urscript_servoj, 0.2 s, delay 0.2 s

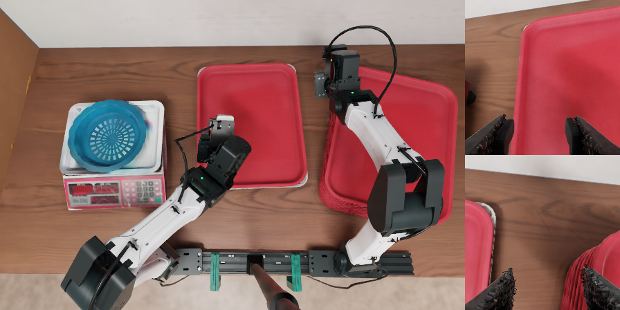R joints 7 108 80 -15 11 -4, 520 -220 168, 73 -11 -67, 2 -98 19, 43. L joints -41 77 45 -12 -38 -18, 335 107 182, 84 11 -53, 1 -98 -18, 35. Camera 32 45 916, 31 2 -95, 1 -100 -2
servoj([0.1287, 1.8792, 1.3894, -0.2636, 0.1941, -0.0632]) # right
rq_move(134) # right
servoj([-0.7243, 1.3376, 0.7823, -0.2044, -0.6675, -0.3200]) # left
rq_move(155) # left

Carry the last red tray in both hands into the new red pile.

servoj([0.2702, 1.9943, 1.5524, -0.3084, 0.2891, 0.0195]) # right
servoj([-0.5205, 1.2014, 0.6533, -0.1260, -0.5216, -0.1676]) # left
rq_move(152) # left
